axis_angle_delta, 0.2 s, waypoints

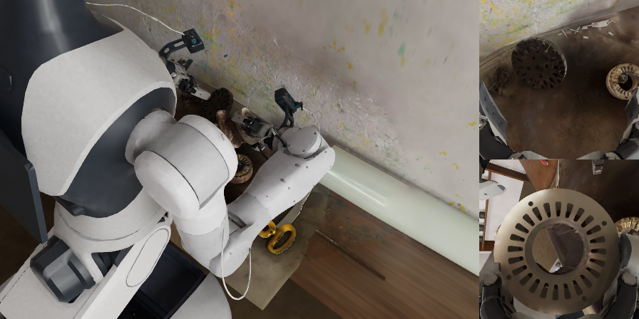R 396 -19 187, 12 92 -38, 41 -40 -82, 97. L 423 161 224, 73 -29 -61, -38 -92 -2, 126. Camera -308 -610 1114, 50 43 -75, 66 -75 0

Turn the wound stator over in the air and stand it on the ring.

right position: 0.1 -0.6 1.1; rotation: 0.69 0.73 0.00 10.1; gripper: 5.7
left position: -0.5 -1.6 1.2; rotation: 0.16 0.13 -0.98 2.6
